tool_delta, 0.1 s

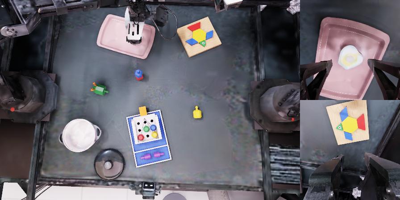R 202 506 378, 0 100 1, -23 0 97, 33. L -60 659 363, 0 100 -1, -3 -1 -100, 68. Camera 708, 0 99 15, 100 0 0

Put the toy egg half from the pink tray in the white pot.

R500500500500500500499 L500501513500500500501
